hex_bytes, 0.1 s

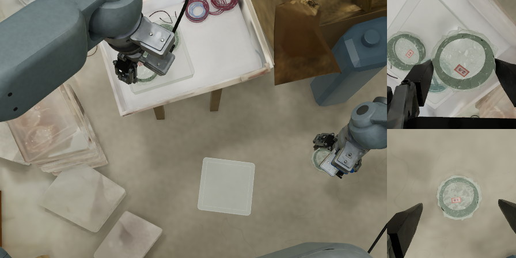R 362 1254 211, -5 100 -6, -80 0 60, 85. L -101 907 341, 6 100 5, -48 7 -88, 64. Camera 1330, 0 97 23, 100 0 0

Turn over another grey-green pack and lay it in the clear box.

7DF7EF8188087C97E52797EB7F38067E17D87F3821
